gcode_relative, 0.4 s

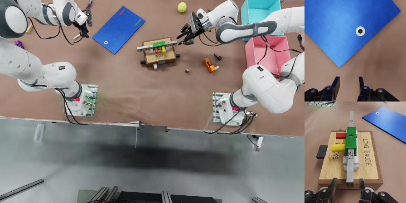R 380 -139 139, -15 69 -71, 97 23 1, 41. L 418 504 101, 4 -1 -100, -97 -22 -4, 35. Camera -246 9 1035, 22 1 -98, 6 -100 0

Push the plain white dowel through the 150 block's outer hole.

T1 G91 G1 X-0.1 Y0.3 Z0.3 A0.0 B0.0 C0.0 S40.1
T2 G91 G1 X9.1 Y46.4 Z-10.0 A-0.5 B0.6 C8.0 S35.9
